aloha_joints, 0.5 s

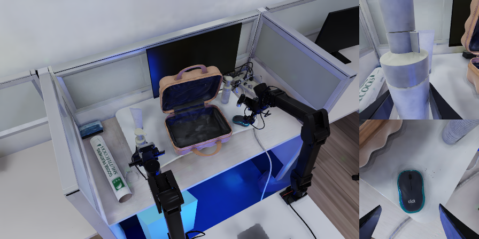R joints -4 101 82 -46 -12 -37, 425 -297 75, 40 17 -90, 57 -82 9, 86. L joints -2 102 35 71 -2 1, 469 282 102, 100 -3 -1, -3 -100 0, 48. Camera -192 401 1092, 57 -28 -77, -44 -90 0
[-0.039, 1.781, 0.602, 1.236, -0.030, 0.020, 0.54, -0.075, 1.757, 1.432, -0.801, -0.217, -0.654, 0.97]

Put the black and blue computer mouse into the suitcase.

[-0.090, 1.667, 0.689, 0.956, -0.017, 0.187, 0.04, -0.071, 1.830, 1.373, -0.682, -0.243, -0.729, 0.98]
